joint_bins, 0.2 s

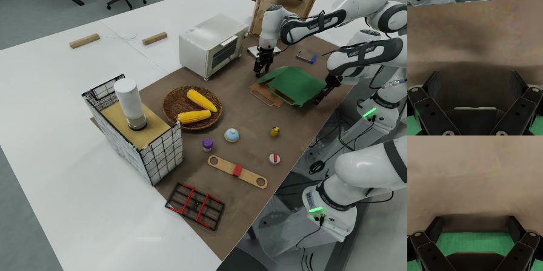R joints 13 48 21 -72 -9 108 38, 613 -17 1, -16 1 -99, -7 -100 0, 88. L joints -48 -8 -9 -142 -4 134 132, 268 2 49, 0 -1 -100, 7 100 -1, 88. Camera 241 956 716, 35 -45 -82, -73 -68 6

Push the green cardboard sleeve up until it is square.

127 125 129 124 129 130 128 255 129 129 129 130 128 127 129 254
